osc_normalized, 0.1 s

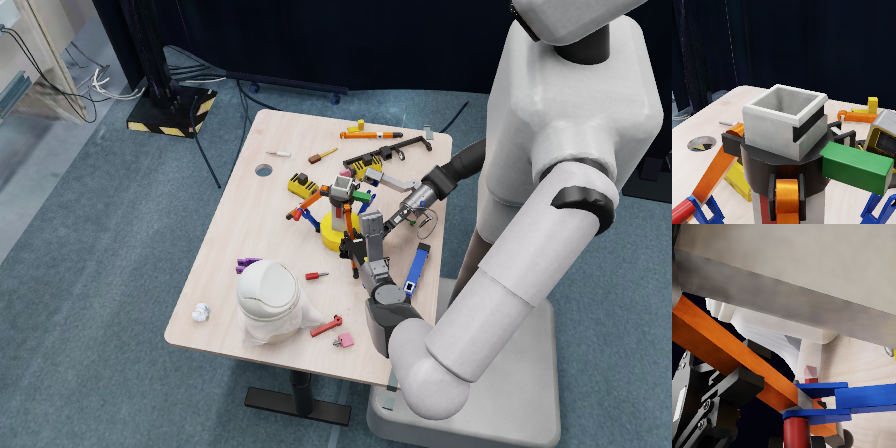R 278 -9 80, 56 82 -14, 17 -28 -95, 14. L 318 -13 120, 45 -83 -33, -88 -47 -3, 12. Camera 214 696 1121, 11 -59 -80, -98 -19 0

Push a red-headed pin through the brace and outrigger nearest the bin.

[0.000, 0.000, 0.000, 0.000, 0.000, 0.000, 0.24, 0.003, 0.005, -0.002, 0.004, 0.007, 0.011, 0.30]
